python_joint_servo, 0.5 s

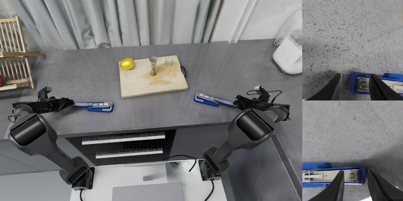R joints -63 90 -55 50 62 -54, 267 -482 39, 64 22 -74, -37 -75 -54, 31. L joints 42 95 -57 -56 63 64, 336 384 35, 56 -45 -70, -3 -85 53, 33. Camera -177 -13 781, 56 -3 -83, -7 -100 -1
right.servo_j([-1.106, 1.576, -0.955, 0.875, 1.089, -0.944])
right.gripper.move(0.031)
left.servo_j([0.734, 1.659, -0.999, -0.983, 1.102, 1.118])
left.gripper.move(0.033)

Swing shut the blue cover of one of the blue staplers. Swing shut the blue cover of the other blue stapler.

right.gripper.move(0.032)
left.servo_j([0.737, 1.659, -0.992, -0.999, 1.125, 1.125])
